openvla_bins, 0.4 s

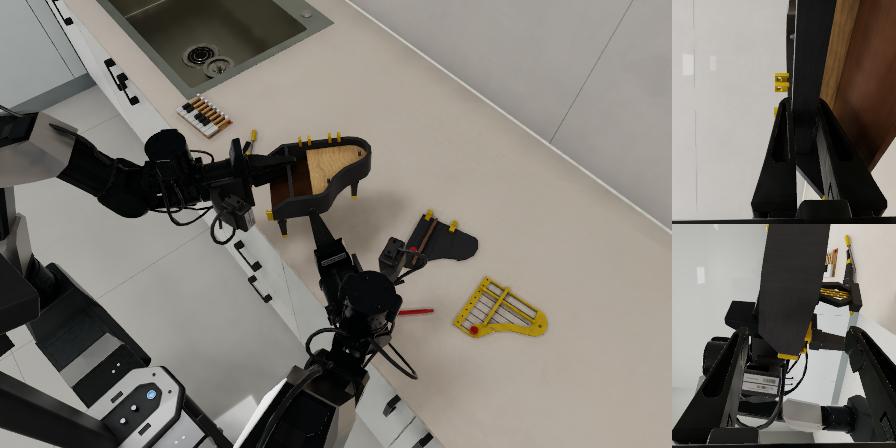R -28 5 697, -35 -77 53, 13 52 85, 61. L -78 -96 751, 97 -22 14, 3 63 78, 14. Camera 750, -1 -52 -85

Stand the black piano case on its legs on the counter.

126 135 125 129 115 136 148 129 136 121 143 130 135 0
